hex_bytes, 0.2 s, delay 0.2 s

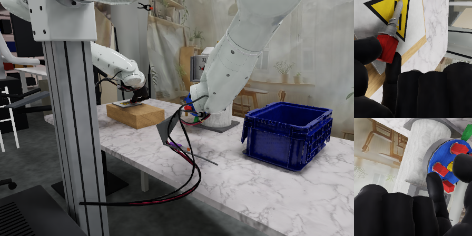R 116 191 870, -19 78 60, -49 46 -74, 23, tips -14 -141 196, -3 -165 189, -30 -138 94, -13 -136 83, 2 -128 80. L -220 283 1251, -50 85 14, 27 0 96, 16, tips -28 154 183, -18 166 177, -29 139 86, -18 136 76, 1 130 70. Camera 371, 0 29 96, 100 0 0

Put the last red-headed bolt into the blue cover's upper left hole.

84482D7E57819214F1B7480080080080080080080080080080080080080080080080480B7F67FA808802FFF800800800800800800800800800800800800800800800
